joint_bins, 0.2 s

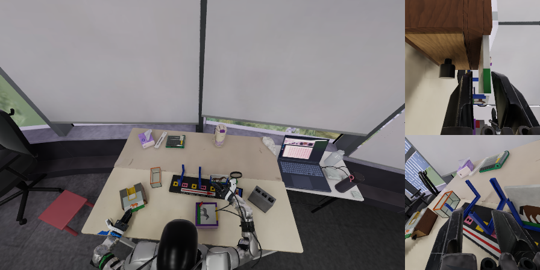R joints -28 -53 0 -1 81 43 22, 359 -126 169, 65 75 -13, 57 -60 -57, 29. L joints 12 33 51 27 -88 73 -39, 198 330 68, 97 -24 -2, 1 -1 100, 20. Camera -56 -62 1019, 67 3 -74, 8 -100 3

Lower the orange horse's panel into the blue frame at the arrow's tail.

121 145 136 141 139 134 149 95 134 122 130 119 122 128 133 0
